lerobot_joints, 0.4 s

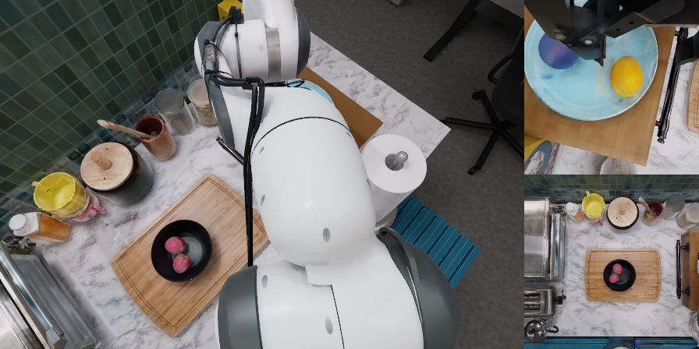R joints -25 22 -14 -91 4 113 -53, 525 -408 246, -2 -2 -100, -24 97 -2, 84. Camera 226 -72 943, 25 -25 -93, -72 -69 0
{"j1.pos": -25.1, "j2.pos": 22.2, "j3.pos": -14.3, "j4.pos": -91.0, "j5.pos": 4.1, "j6.pos": 113.1, "j7.pos": -52.6, "grip.pos": 99}

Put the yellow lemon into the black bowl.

{"j1.pos": -26.2, "j2.pos": 24.5, "j3.pos": -13.5, "j4.pos": -88.8, "j5.pos": 6.0, "j6.pos": 113.1, "j7.pos": -54.6, "grip.pos": 100}
